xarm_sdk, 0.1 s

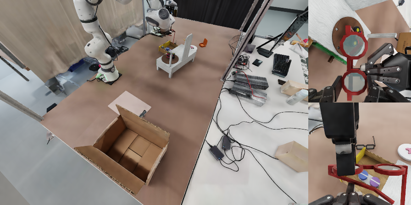R 330 -29 295, -25 65 -72, 94 35 -1, 0. L 316 -1 333, 26 -67 -69, 26 -64 72, 45. Camera 853 -1111 864, -31 50 -81, 86 51 -2
right.set_servo_cartesian([329.5, -28.8, 294.6, -179.2, -44.1, 110.0])
right.set_gripper_position(3)
left.set_servo_cartesian([316.3, -1.3, 333.2, 133.6, 0.3, 21.7])
left.set_gripper_position(430)

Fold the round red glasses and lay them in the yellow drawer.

right.set_servo_cartesian([335.3, -6.9, 312.6, -179.6, -43.8, 110.3])
right.set_gripper_position(0)
left.set_servo_cartesian([316.2, -1.4, 333.1, 133.7, 0.3, 21.7])
left.set_gripper_position(42)
